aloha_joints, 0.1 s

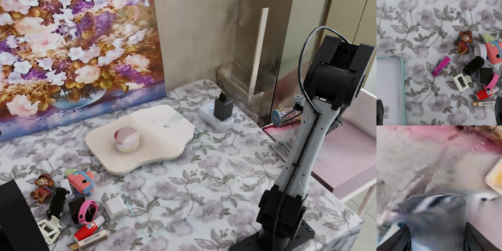R joints -63 120 82 -48 -14 -72, 221 -567 10, 26 5 -97, 17 -98 0, 45. L joints 12 78 99 -83 5 11, 283 272 310, 47 0 -88, -1 -100 -1, 98. Camera -283 143 706, 67 -38 -64, -49 -87 0
[0.205, 1.363, 1.728, -1.451, 0.095, 0.197, 1.00, -1.094, 2.100, 1.436, -0.833, -0.250, -1.258, 0.46]

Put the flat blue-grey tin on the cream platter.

[0.205, 1.363, 1.728, -1.451, 0.095, 0.197, 1.00, -1.088, 2.042, 1.467, -0.921, -0.242, -1.254, 0.00]
